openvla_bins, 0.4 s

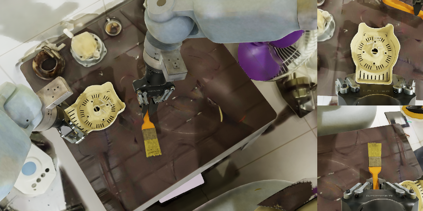R -28 22 1191, -17 65 74, -94 12 -32, 13. L -198 38 1229, 24 11 96, 57 79 -24, 81. Camera 1208, 0 -28 -96

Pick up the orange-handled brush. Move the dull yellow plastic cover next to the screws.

153 128 137 121 169 144 0 129 127 128 129 128 128 100
